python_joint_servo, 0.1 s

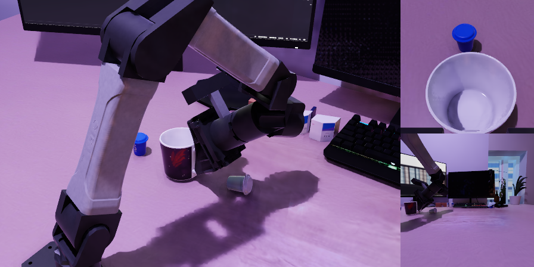R joints -21 113 73 -69 -47 -112, 306 -11 33, 5 77 -64, 99 -10 -5, 12. Camera -336 -441 611, 70 47 -54, 56 -83 0
arm.servo_j([-0.360, 1.974, 1.266, -1.206, -0.826, -1.957])
arm.gripper.move(0.012)

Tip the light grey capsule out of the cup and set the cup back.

arm.servo_j([-0.373, 1.990, 1.214, -1.142, -0.935, -1.982])
arm.gripper.move(0.000)
